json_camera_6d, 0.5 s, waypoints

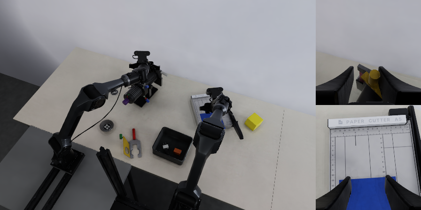R 289 20 1288, -6 14 99, 99 -9 7, 51. L -64 -235 1342, 9 -42 90, 99 9 -6, 36. Camera 1154, 0 -58 -82
{"right": {"position": [0.289, 0.020, 1.288], "rotation": [-0.096, -0.987, 0.129, 0.994, -0.087, 0.073], "gripper": 0.051}, "left": {"position": [-0.064, -0.235, 1.342], "rotation": [0.054, -0.905, -0.422, 0.995, 0.086, -0.059], "gripper": 0.036}}

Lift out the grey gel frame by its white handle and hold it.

{"right": {"position": [0.289, 0.020, 1.288], "rotation": [-0.096, -0.987, 0.128, 0.994, -0.087, 0.073], "gripper": 0.050}, "left": {"position": [-0.055, -0.235, 1.325], "rotation": [0.055, -0.904, -0.424, 0.993, 0.096, -0.075], "gripper": 0.036}}
